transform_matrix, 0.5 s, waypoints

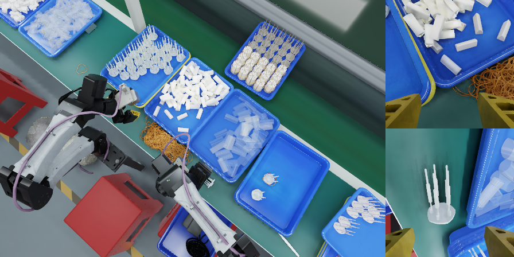R 148 9 83, 39 -25 -89, 92 3 40, 62. L 199 369 117, 59 -35 -73, -49 -87 2, 51. Camera 92 3 947, 21 16 -96, 62 -78 0
right matrix: 0.070 0.917 0.392 0.148 0.967 0.033 -0.251 0.009 -0.243 0.397 -0.885 0.083; gripper: 0.062
left matrix: 0.639 -0.488 0.594 0.199 -0.345 -0.873 -0.346 0.369 0.687 0.016 -0.726 0.117; gripper: 0.051

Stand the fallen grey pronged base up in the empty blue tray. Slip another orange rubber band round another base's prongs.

right matrix: 0.073 0.917 0.391 0.148 0.968 0.029 -0.249 0.010 -0.239 0.397 -0.886 0.083
left matrix: 0.744 -0.279 0.607 0.149 -0.208 -0.960 -0.186 0.527 0.635 0.012 -0.773 0.065
